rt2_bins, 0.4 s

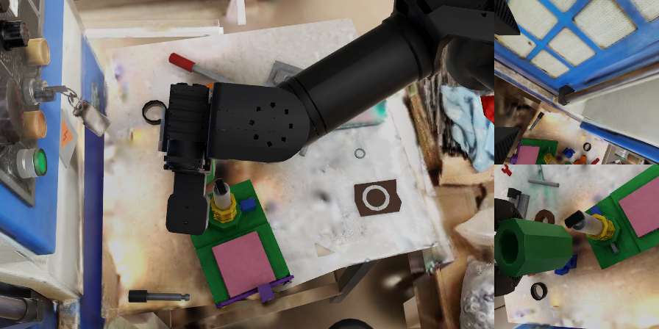R 485 -189 194, 25 -31 -92, 77 64 0, 34. L 265 234 528, 54 -9 -84, -16 -99 0, 108. Camera 169 35 1039, 26 -26 -93, -71 -71 0

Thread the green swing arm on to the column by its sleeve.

0 116 124 128 121 121 125 255 128 128 128 128 128 128 0
